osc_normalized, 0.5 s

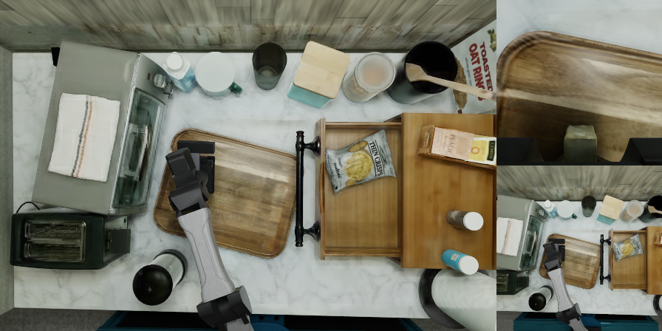R 500 178 33, 33 -3 -94, -5 -100 2, 29. Camera 510 38 1059, 4 1 -100, 1 -100 -1

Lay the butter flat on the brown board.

[0.000, 0.002, -0.001, 0.000, 0.000, 0.000, -0.52]
